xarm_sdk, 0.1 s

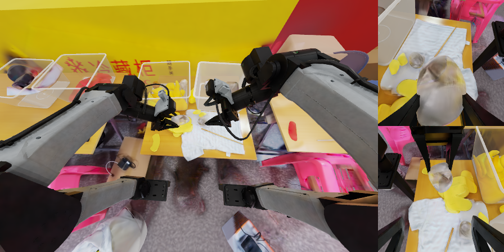R 268 -37 188, -4 78 -63, 100 4 -2, 79. L 265 90 128, 7 -79 -60, -99 -14 7, 43. Camera 57 10 509, 44 6 -90, 5 -100 -4
right.set_servo_cartesian([268.2, -36.6, 188.2, -178.4, -51.2, 91.1])
right.set_gripper_position(687)
left.set_servo_cartesian([265.2, 90.0, 127.9, 173.5, -52.6, -76.6])
left.set_gripper_position(375)

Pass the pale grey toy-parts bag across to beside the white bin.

right.set_servo_cartesian([273.4, -42.3, 182.0, -179.3, -49.7, 92.3])
right.set_gripper_position(821)
left.set_servo_cartesian([258.1, 131.7, 137.6, 179.0, -54.5, -74.6])
left.set_gripper_position(316)
